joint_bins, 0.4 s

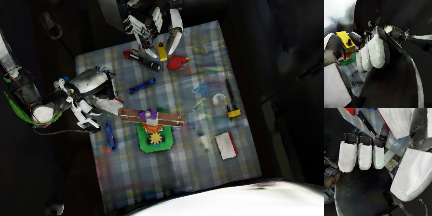R joints -26 -70 96 -108 96 -42, 401 -166 56, -2 1 -100, 67 -75 -3, 46, tips 38 110 73, 40 39 80, 22 77 8, 37 76 -6, 51 75 -20. L joints -7 -47 19 35 21 125, 389 14 341, 86 1 -50, 1 -100 -1, 14, tips 45 -88 66, 42 -46 68, 27 -70 9, 41 -69 -5, 55 -66 -17. Camera 666 -52 1104, -19 5 -98, 23 97 0

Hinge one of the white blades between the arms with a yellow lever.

128 133 134 152 130 161 77 128 128 128 128 128 128 128 128 128 128 128 128 128 128 128 128 128 128 128 128 128 0 128 128 128 128 128 128 128 128 128 128 128 128 128 128 128
